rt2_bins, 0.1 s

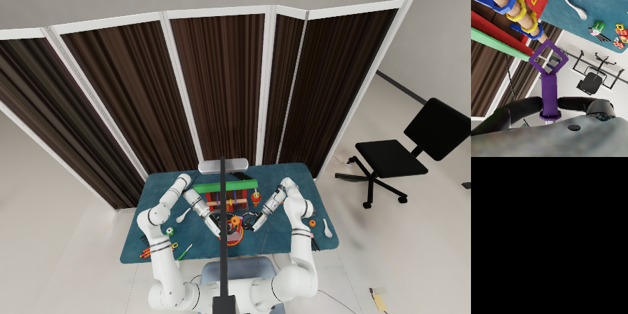R 325 -49 323, 47 86 -21, -81 33 -49, 15, tips 2 106 105, -9 119 135, -14 82 80, -29 82 69, -48 84 66. L 266 -12 433, 33 -90 -27, -89 -21 -40, 39, tips -4 94 115, 13 126 139, 14 82 76, 29 81 63, 47 85 58. Camera -106 -20 1255, 69 -2 -73, -7 -100 -4

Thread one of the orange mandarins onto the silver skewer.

0 128 128 128 128 128 128 255 128 128 128 128 128 128 128 128 128 128 128 128 128 128 128 129 127 125 129 127 128 255 128 128 128 128 128 128 128 128 128 128 128 128 128 128 128
